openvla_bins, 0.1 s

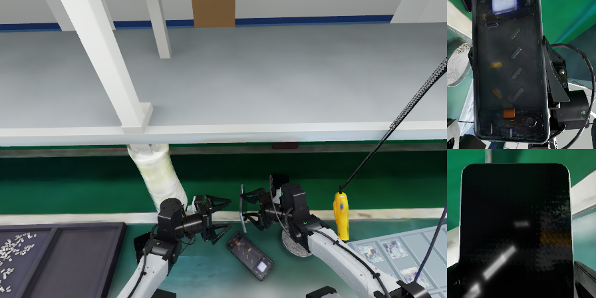R 80 197 723, -77 -3 64, 24 91 33, 80. L 11 209 657, 92 -15 35, 1 -91 -41, 98. Camera 839, -2 -68 -74

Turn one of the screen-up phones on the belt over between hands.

131 134 126 125 127 132 166 128 128 128 128 128 128 255
